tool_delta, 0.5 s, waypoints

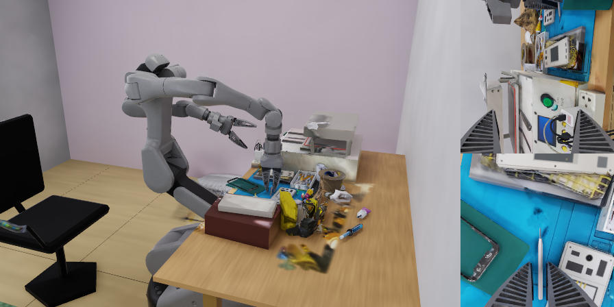R 184 786 1687, 0 100 1, 99 1 -16, 21. L 103 646 2018, 88 36 -30, -34 93 12, 119. Camera 805, 0 34 94, 100 0 0

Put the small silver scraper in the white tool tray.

R499501500500499499479 L500500500500500500499
